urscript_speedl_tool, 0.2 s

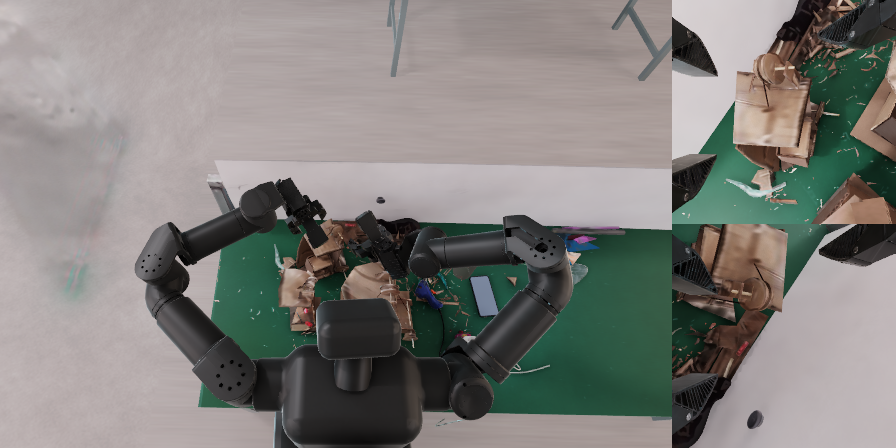R 92 1083 572, -27 71 65, 83 -16 53, 71. L -76 1056 596, 12 96 24, -84 23 -49, 72. Camera 1394, 0 87 49, 100 0 0

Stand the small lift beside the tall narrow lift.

speedl(in_tool([-0.088, 0.212, -0.071, -0.01, 0.00, 0.00]), a=5) # right
rq_move(87) # right
speedl(in_tool([0.089, -0.163, 0.059, -0.32, 0.16, -0.06]), a=5) # left
rq_move(85) # left
